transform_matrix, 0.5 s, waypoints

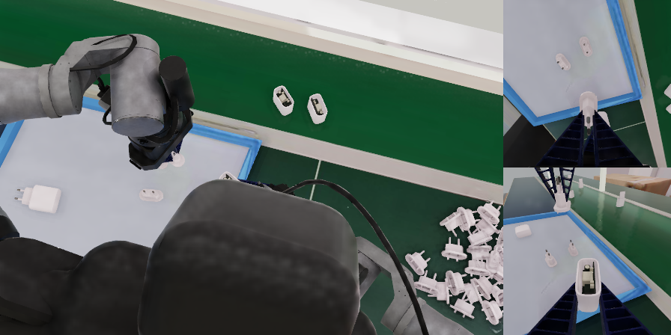R 284 70 98, 41 85 -32, 90 -43 0, 26. L 295 180 179, 0 0 -100, 93 -38 0, 12. Camera 34 -34 1167, 27 7 -96, 26 -97 0
right matrix: 0.137 0.902 0.409 0.284 0.294 -0.431 0.853 0.070 0.946 0.003 -0.324 0.098; gripper: 0.026
left matrix: 0.376 0.927 0.001 0.295 0.927 -0.376 -0.003 0.180 -0.003 0.002 -1.000 0.179; gripper: 0.012

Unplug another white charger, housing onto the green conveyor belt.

right matrix: 0.241 0.678 0.694 0.375 0.221 -0.735 0.641 -0.026 0.945 -0.001 -0.327 0.082; gripper: 0.001
left matrix: 0.254 0.967 0.001 0.248 0.967 -0.254 -0.001 0.275 0.000 0.001 -1.000 0.166; gripper: 0.000
